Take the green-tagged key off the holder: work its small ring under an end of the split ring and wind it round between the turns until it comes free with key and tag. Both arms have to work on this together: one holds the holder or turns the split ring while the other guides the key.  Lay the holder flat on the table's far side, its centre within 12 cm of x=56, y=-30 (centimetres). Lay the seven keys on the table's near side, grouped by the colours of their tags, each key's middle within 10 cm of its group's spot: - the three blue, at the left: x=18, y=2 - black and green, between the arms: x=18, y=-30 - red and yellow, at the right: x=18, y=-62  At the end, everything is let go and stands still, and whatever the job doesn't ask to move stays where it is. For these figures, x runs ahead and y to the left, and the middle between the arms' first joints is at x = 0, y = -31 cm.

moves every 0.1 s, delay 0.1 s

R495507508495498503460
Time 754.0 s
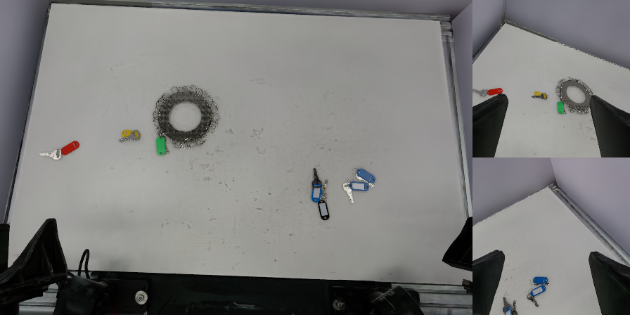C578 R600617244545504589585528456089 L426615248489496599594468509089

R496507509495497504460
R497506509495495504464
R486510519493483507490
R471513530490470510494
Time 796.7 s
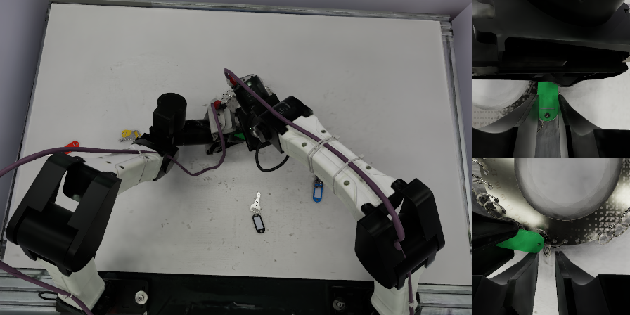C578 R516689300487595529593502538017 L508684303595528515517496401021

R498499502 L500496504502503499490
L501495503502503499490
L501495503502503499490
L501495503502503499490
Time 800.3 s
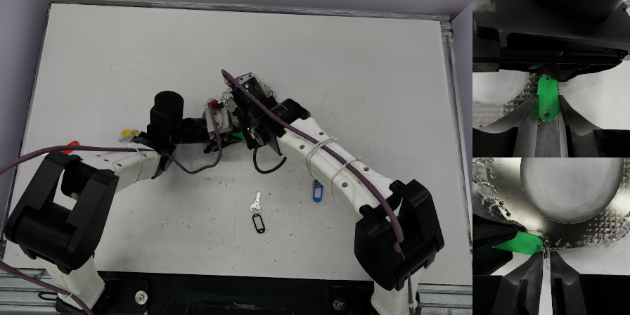C578 R515689302485593535593501538006 L507684303595528514515497401021

R497491504513501505494 L493494493
R497490504515501505494 L493493495
R497488504516501505494 L493492495
R498489502515500505494 L493491496
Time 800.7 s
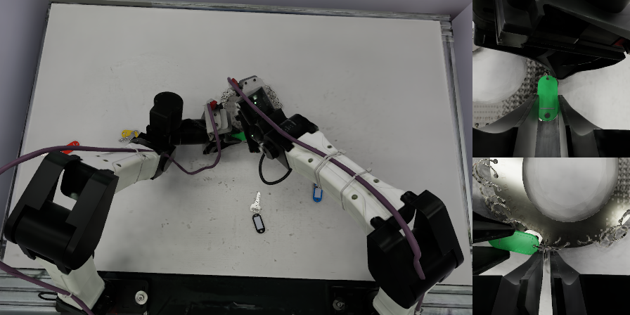C578 R515689302480587546593501538006 L507684302595528513515497401021

R498489501514500505494 L493491496
R499490500511500503494 L493491496
R500491499508500501494 L493493496
R500491498504500499494 L493493496
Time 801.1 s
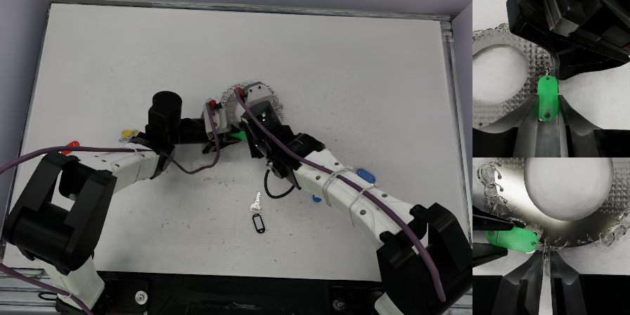C578 R515689301476580555593502537006 L507683302595527513515497401021

R501492498 L494493496
R501492497 L494494496
R501492497 L494494496
R502492497 L494495497
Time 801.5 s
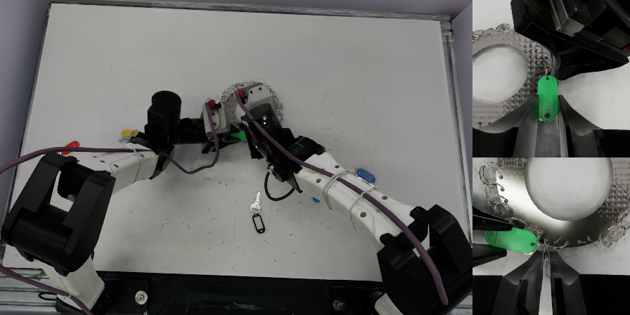C578 R515688302476579556593502537006 L506683302595527513515497401021

R503493496 L496497498
R506494496500500497494 L498498499
R507495496499501496494
R507498496499501496494
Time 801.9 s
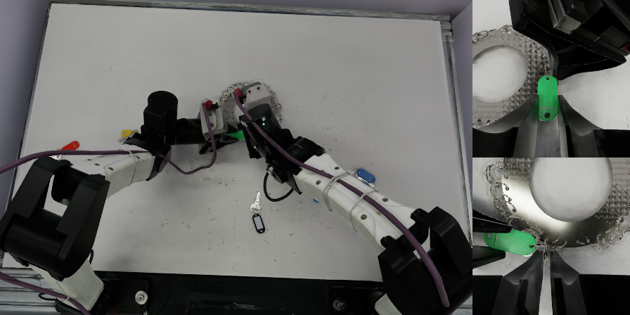C578 R514687302475578557592502538006 L505681302595527514515498401021

R506500497499501496494 L500502499
R505501498499500497494 L500502499
R504501500
R504501501
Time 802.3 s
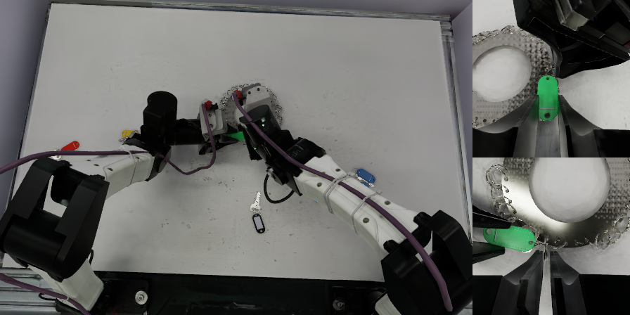C578 R514686300476579556592501538006 L505681301595527513514498401021

R503500501
R502500501
R502500501
R502500501
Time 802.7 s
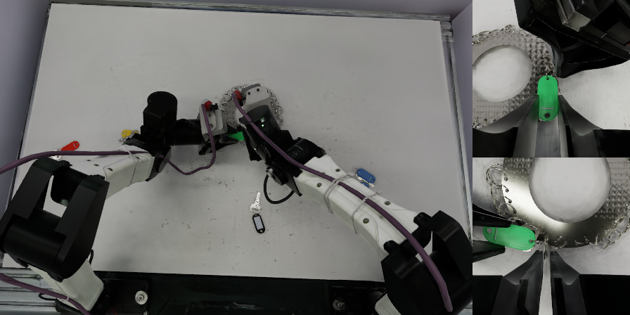C578 R514686300476580556592501538006 L505681301595527513514498401021

R502501501
R502501501
hold
hold
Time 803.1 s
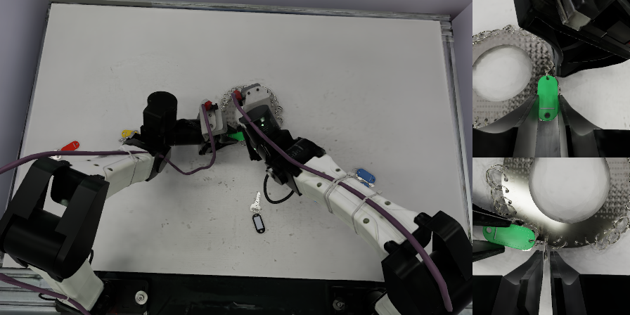C578 R514686300476580556592500539006 L505681301595527513514498401021

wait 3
L498501500
L496501498
R500500502 L496501498
R499499503501501501494 L495500498
R498498505504501502494 L496499500
R497496507508501504494 L496499501
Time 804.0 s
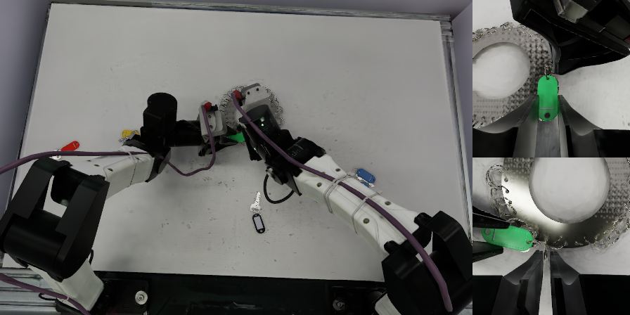C578 R514686300477580556592500539006 L505682301595528513514497401021

R496494508512501506494 L495499501
R496493508517501508494 L495499502
R496490508520501510494 L495500502
R496489509522502510494 L496499503
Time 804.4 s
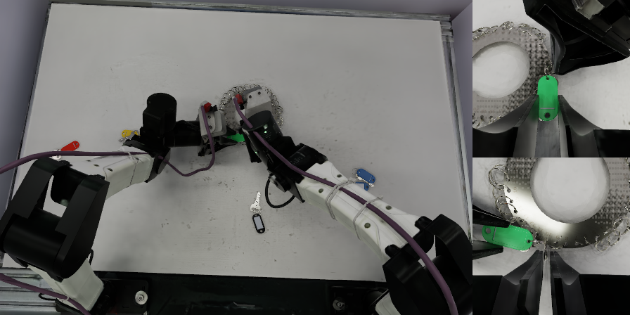C578 R514686300474575561592501539006 L504682301595528513514498401021

R497488509522502511494 L496500503
R497487509522502510494 L496500504
R497486509523502511494 L495500505
R497485509523502511494 L495501505
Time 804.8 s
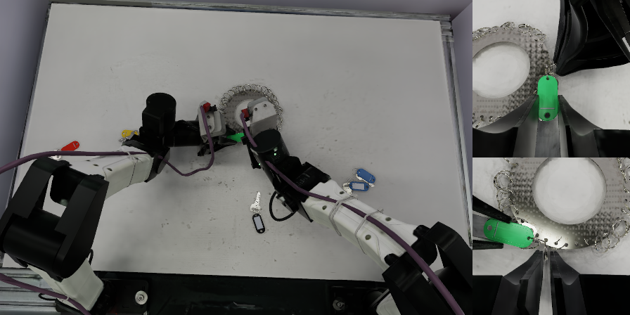C578 R514687300469562572592501539006 L504682301595527513514498401021

R498485508523502511494 L495501506
R499484508523502511494 L496502506
R499485507523502511494 L496503507
R499486506523502512494 L497503507
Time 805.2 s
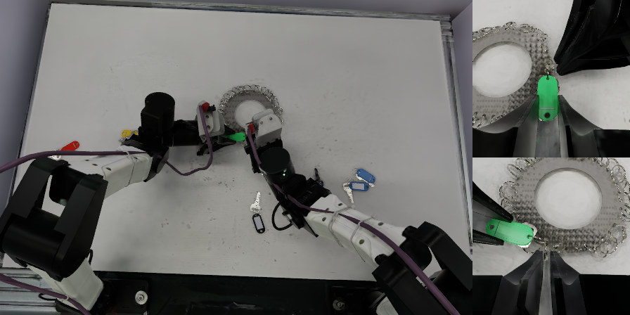C578 R514686300465545582592500540006 L504682301596527512513498401021

R499489506522502511494 L497504508
R500491505520502510494 L497505508
R501494503516502508494 L498505508
R502496501513501507494 L498506508
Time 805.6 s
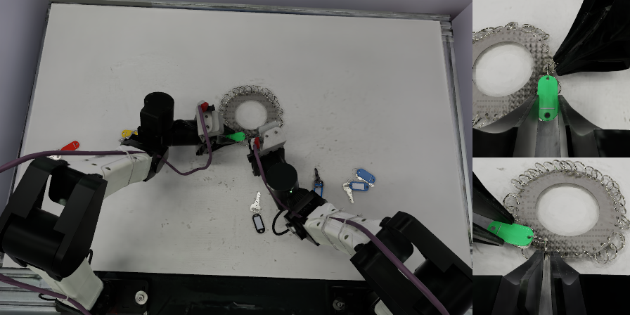C578 R514685300463530588592500539006 L503682301596527513514499401021

R503498500510501505494 L498506507
R503500499507501504494 L498506507
R504502498504501502494 L498506507
R504502498502501502494 L499506507
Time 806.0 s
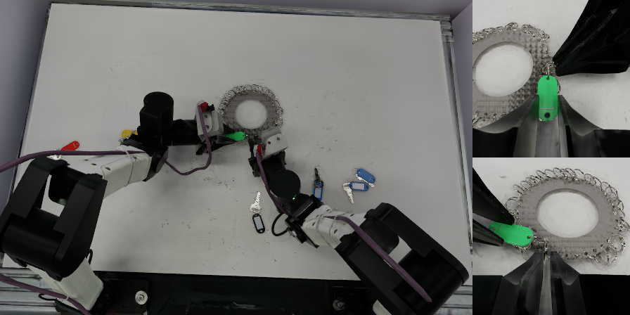C578 R513685301462524589592500539006 L503681301596526513514499401021

R504502498 L499507506
R503503498 L499507504
R503502497 L498506502
R502502497 L498504501
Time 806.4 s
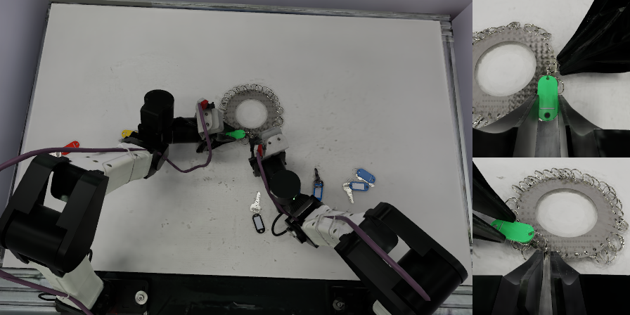C578 R514685301463524590592499538006 L503682303596526513514499401021

R502502497 L498503501
R502502498 L498504501
R501502498 L498503501
L498503501
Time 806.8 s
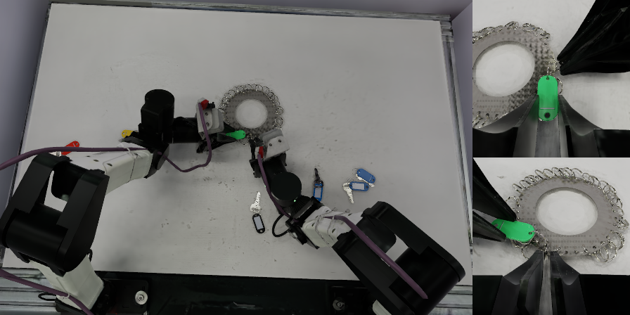C578 R514686300462523590592500539006 L504683302596526512513498401021

L498502502
L499501502
L499501502
L499501502
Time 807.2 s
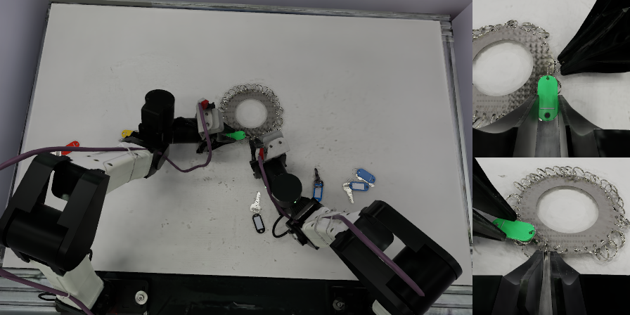C578 R514686300462522590592500539006 L503683302596527512513497401021

L499501502
L499501502
L499501502
L499500502
L499500502
L499500502
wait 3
R501499501 L500500502
R501499502 L501500503
R500498503 L502499503
R500497503 L503499504
R500498503500501499514 L503499504
R500499503500501499506 L503499503
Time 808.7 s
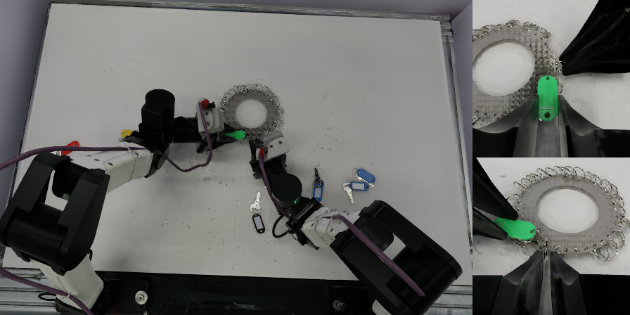C578 R514686300462522590592501539007 L504683303596527512513497401021

R501502502497500497505 L503498502
R491503496495495498500 L509494496501504498490
R484503491492492497500 L515491490501508496490
R479500489490490498500 L517490488501509496490
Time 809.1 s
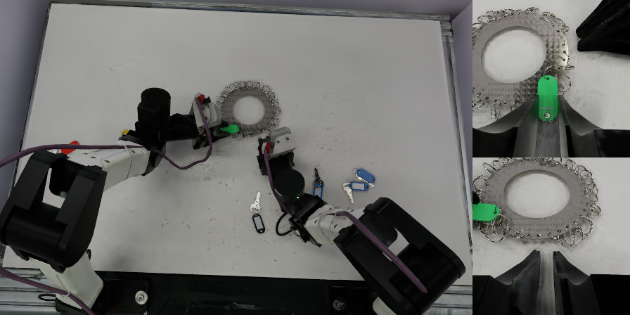C578 R521689302472527592595497530013 L500685307593531521522498403021

R478498489487490497500 L516490488501509496490
R477499489484491497500 L514490489501508496490
R477498490482491497500 L512492489501507496490
R477498489481491498500 L507494492500505497490
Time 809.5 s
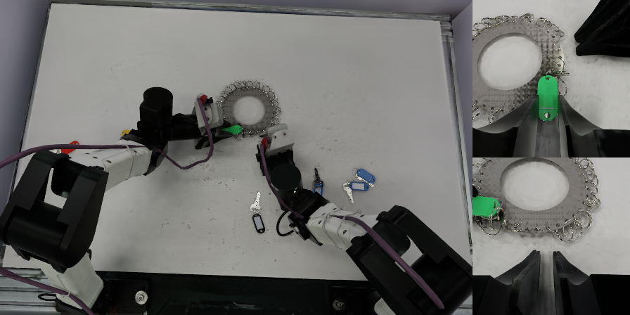C578 R522690301475539589595494529013 L502684305594529516517498402021

R477498488481490498500 L503495497501503498490
R476497487480490499500 L500497500
R475497487480490499500 L500498501
R476496486480490499500 L499498502
